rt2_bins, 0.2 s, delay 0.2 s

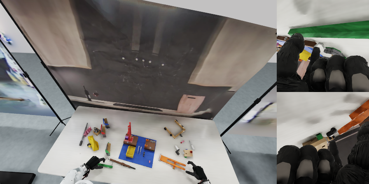R 289 -459 41, 34 86 -39, -93 37 -1, 55, tips -19 -108 188, -19 -178 187, -4 -125 121, 9 -127 110, 20 -126 101. L 277 268 34, -9 -82 -57, 99 -10 -1, 29, tips 1 121 186, -3 167 185, 1 125 124, 13 124 111, 23 124 101. Camera -57 -39 1274, 71 3 -71, 5 -100 1

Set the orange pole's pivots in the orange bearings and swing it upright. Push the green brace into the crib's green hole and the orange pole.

0 130 134 125 128 128 128 101 128 128 128 128 128 128 128 128 128 128 128 128 128 128 128 128 122 124 128 128 128 167 128 128 128 128 128 128 128 128 128 128 128 128 128 128 128
